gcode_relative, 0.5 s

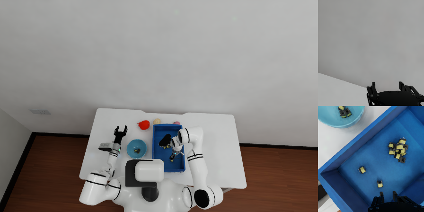R 306 -121 100, 2 1 -100, 82 -58 2, 26. L 473 277 153, 100 -7 -6, -4 -93 36, 62. Camera -112 -36 1417, 53 4 -84, 8 -100 1

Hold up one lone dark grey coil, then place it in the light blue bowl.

T1 G91 G1 X-3.6 Y3.9 Z-12.6 A-0.1 B0.6 C6.4 S26.2
